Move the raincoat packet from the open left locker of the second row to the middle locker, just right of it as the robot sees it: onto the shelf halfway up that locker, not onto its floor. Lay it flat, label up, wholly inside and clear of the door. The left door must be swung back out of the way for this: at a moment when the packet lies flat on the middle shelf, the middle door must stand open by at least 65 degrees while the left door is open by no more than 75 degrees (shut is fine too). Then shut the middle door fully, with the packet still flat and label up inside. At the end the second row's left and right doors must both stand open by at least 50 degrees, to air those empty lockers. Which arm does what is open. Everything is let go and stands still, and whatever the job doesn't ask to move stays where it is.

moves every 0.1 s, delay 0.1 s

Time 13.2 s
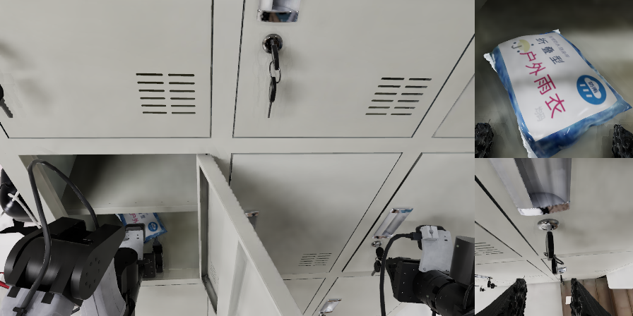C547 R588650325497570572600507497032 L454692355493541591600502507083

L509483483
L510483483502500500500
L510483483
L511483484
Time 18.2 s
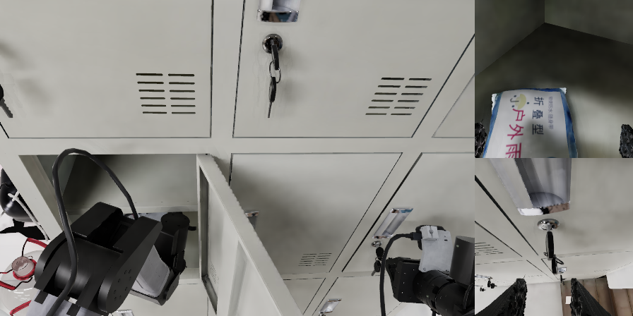C547 R588650325497570572600507497032 L458680369456533583588498547093

L487531487492494503500
L487531486492494503500
L487531486492494503500
L487531486491494503500
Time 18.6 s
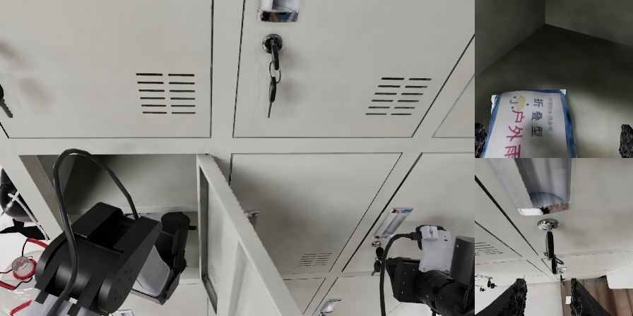C547 R588650325497570572600507497032 L458680369455533583588497548093

L488531486490495503500
L490528487490497503500
L493520488492499502500
L497511492495500501500
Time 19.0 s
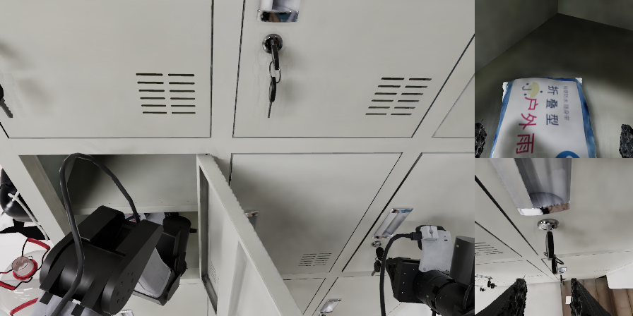C547 R588650325497570572600507497032 L455686367451536579585502552093

L500504496
L501500498
hold
hold
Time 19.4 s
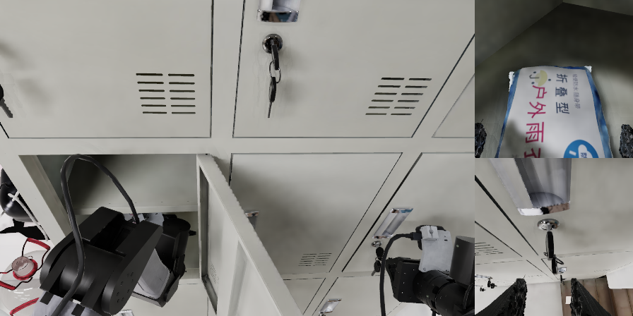C547 R588650325497570572600507497032 L455688366450538578585504553093

hold
L501498501
L502497502
L502496502
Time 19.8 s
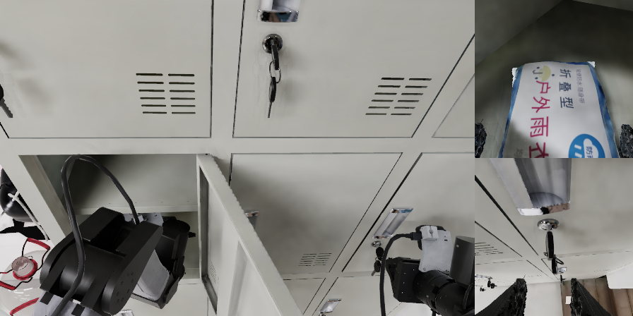C547 R588650325497570572600507497032 L454689365450539577585505553093

L502496502
L502496503
L502496503
L502496503
R500506507 L502496507
R499512514 L501496510502500499500
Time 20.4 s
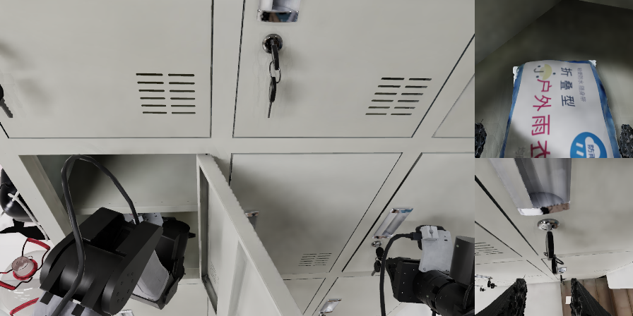C547 R588650325497570572600507497032 L454689364450539577585505553093

R498516520 L500499512
R498512523 L499501513501499499500
R500503522505501499500 L498505510
R501500521506501499500 L496512504
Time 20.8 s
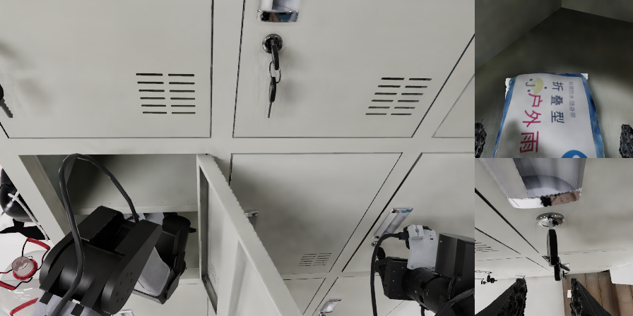C547 R586658328495573568600508498032 L455686368450537578585502553093

R501499518506501499500 L496517500496499500500
R501501517505501499500 L495520498496499501500
R501500515505502500500 L495520498496499501500
R501499515505502500500 L495519498496499501500
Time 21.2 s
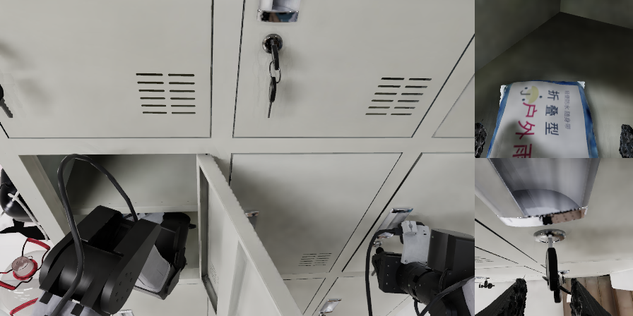C547 R586660332495572569600508499032 L454686370450536578584501554093

R502497512505502500500 L494519499496499501500
R502496509504501499500 L494519500496499500500
R502495507504501499500 L494519500496499500500
R502495506504501499500 L495518498496499501500
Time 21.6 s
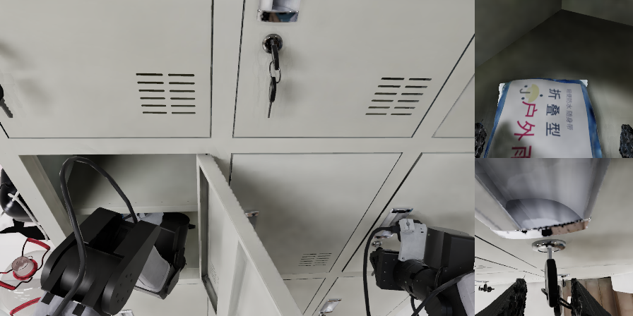C547 R586661334496572569600508498032 L454688370449536578584501554093

R502495506504501499500 L496517497496499501500
R502495506504501499500 L497516497496500501500
R501496505503501500500 L498515497496500501500
R501497503 L498514497496500501500
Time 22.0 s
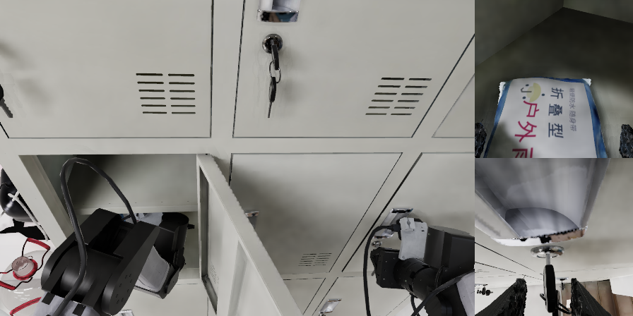C547 R587660335496571571600507498032 L453689371449536578584501555093

R500498502 L498514497496500500500
L497513496496500500500
L498509497
L499504499
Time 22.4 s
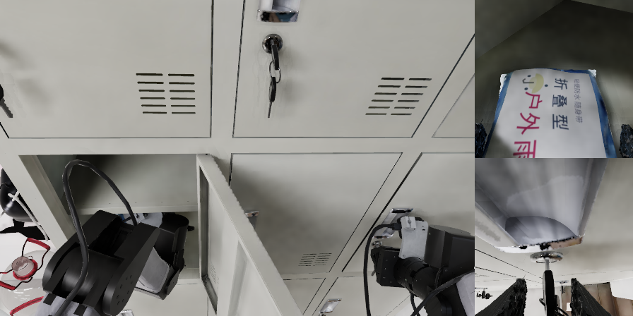C547 R587659336497570572600508497032 L453692370448538577584503555093

hold
hold
hold
R500501499500500500494 L501501500500500500494
R500501499500500500494 L500501500500500500494
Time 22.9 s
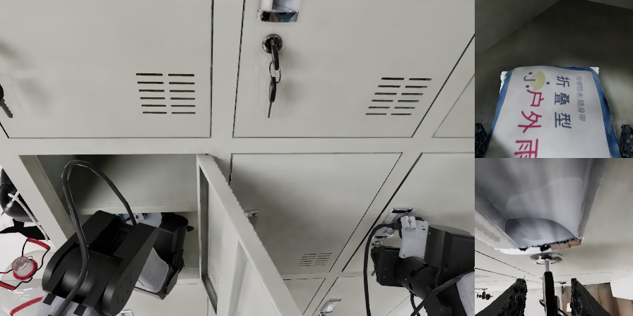C547 R587659336497570572600508497031 L452692370448539576584503555092

R500501499500500500488 L500501500500500501488
R500501499500500500488 L500501499500500501488
R500501499500500500488 L500501499500500501488
R500501499500500500490 L500501499500500501488
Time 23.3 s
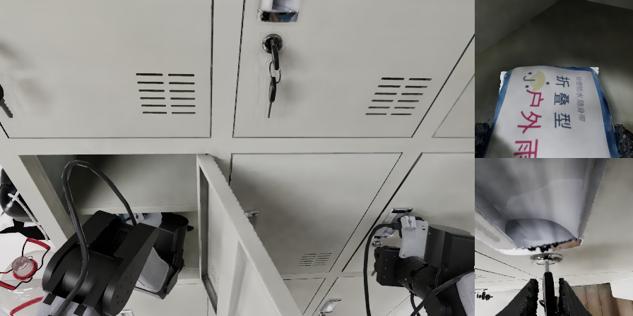C547 R587659336497569572600508497015 L453692370449539576584503555084

R500501499500500500492 L500501499500500501494
R500500499500500500495 L500500499500500501494
R499500499500500500495 L500500499500500500494
R499500499500500500495 L500500499500500500504
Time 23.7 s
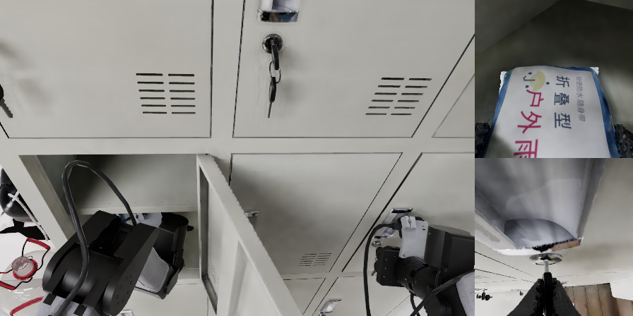C547 R587659336497569572600508497008 L453692370449539577584503555084

R499500499500500500504
hold
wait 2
R500500496499498500500 L500496496500501500500
R501501493499497500500 L501492493500502500500
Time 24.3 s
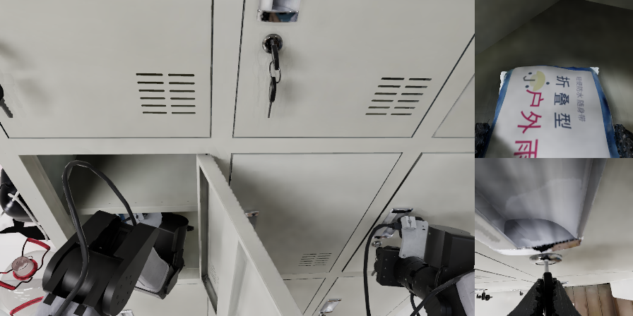C547 R587659336497569572600508497008 L453692370449539577584503555084

R502501487499493500500 L502489487499505500500
R502501480499490499500 L504486485498507501500
R506501469499484499500 L507484482498511500500
R508501460498479498500 L510483481499514500500
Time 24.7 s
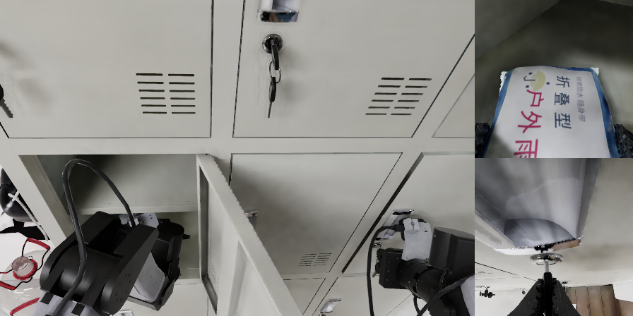C547 R587659334492569572600510502008 L452692364451539578585503553084

R512501454497476497500 L512482481500516500500
R514500453497475496500 L514480483501518500500
R517500454497475496500 L515479484501519500500
R519500455498475495500 L515478484501519500500
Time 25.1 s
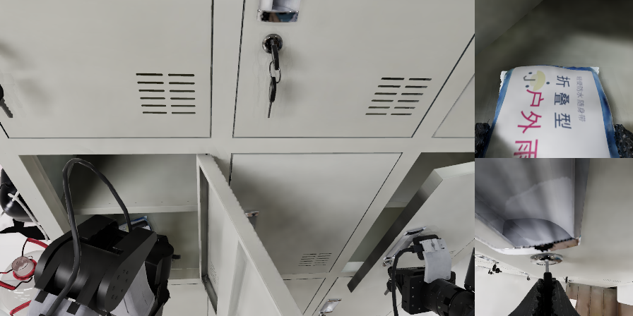C547 R591659323476568569597512522007 L452692354460541582591504542084

R521500456498475495500 L515477486502519500500
R522499458498474495500 L516476486503519499500
R525499460498475495500 L514476496504515499500
R527498461498476495500 L513475506505511499500
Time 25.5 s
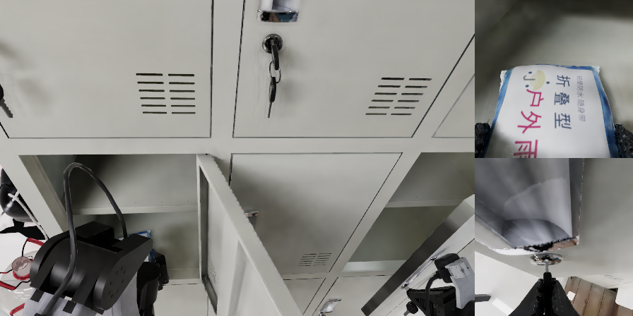C547 R597659313461568562590513542007 L453692344472543586596505529084

R529498464499476495500 L511475513505507499500
R530498466500477496500 L510476514505505499500
R530497470500478496500 L509476514505504499500
R529497474500481497500 L509476514505504499500
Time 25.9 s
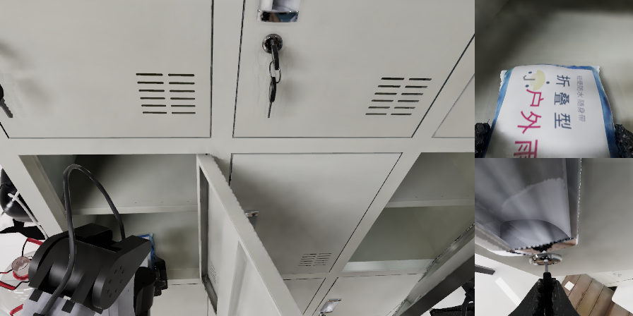C547 R606659304450569552579513559007 L454692343476544587597505524084

R526497478500483497500 L508476514505503498500
R519497483501488497500 L505479513505501498500
R517497486500490496500 L502485509504500499500
R516497487500491496500 L500495503
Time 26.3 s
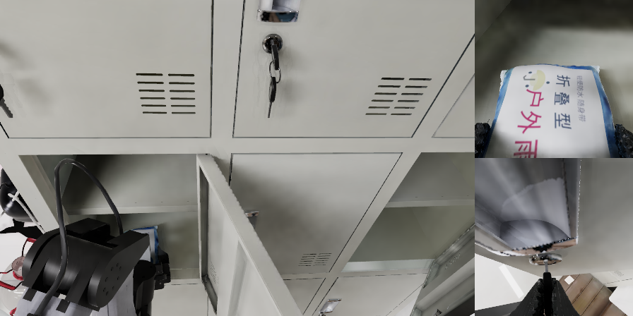C547 R612659299443569545571513570007 L457686346480541589598503520084

R517498488500492496500
R517497489500492497500 L499501499
R517497490500493497500 L499501499
R517497490500493496500 L498501499
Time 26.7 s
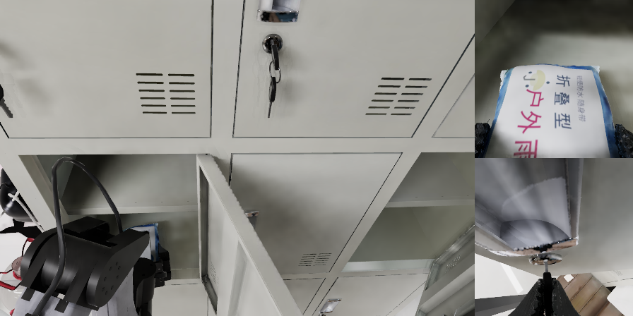C547 R615659298441569541566512574007 L457686347480541589598503520084

R517497491500493496500
R515497492500494496500
R513497493500495496500
R511497494500496496500
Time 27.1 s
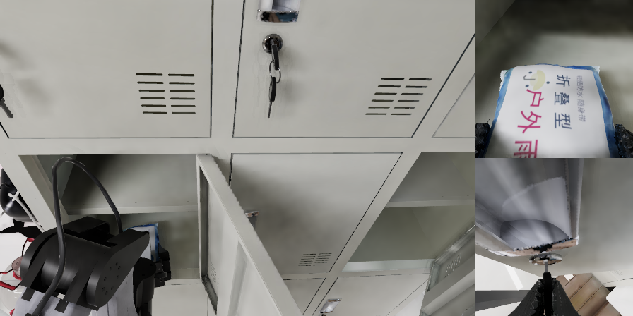C547 R617659296439569539563512577007 L457686347480541589598503520084

R510497494500497496500
R510497494500497496500
R510497495500497496500 L499501499
R508497495500498497500 L499502499
